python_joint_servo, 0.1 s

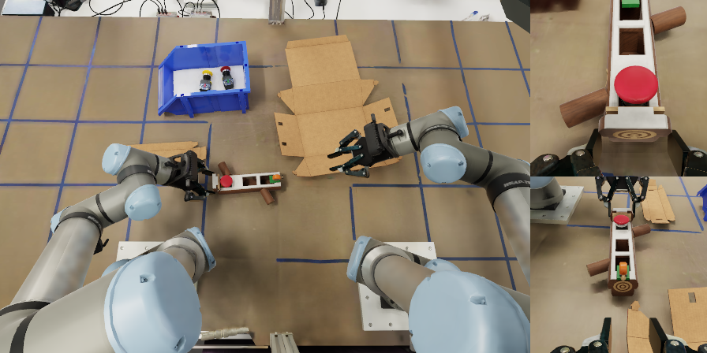R joints 70 -104 136 -96 -46 -126, 328 -151 173, -7 76 -64, 100 9 0, 36. L joints -62 -75 -152 -60 56 119, 297 211 65, 4 -61 -79, -100 -8 1, 61. Camera 28 52 959, 31 -1 -95, 0 -100 1
right.servo_j([1.218, -1.814, 2.372, -1.670, -0.801, -2.206])
right.gripper.move(0.036)
left.servo_j([-1.083, -1.314, -2.653, -1.039, 0.981, 2.073])
left.gripper.move(0.061)

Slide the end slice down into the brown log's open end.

right.gripper.move(0.035)
left.servo_j([-1.083, -1.330, -2.658, -1.021, 0.982, 2.072])
left.gripper.move(0.021)
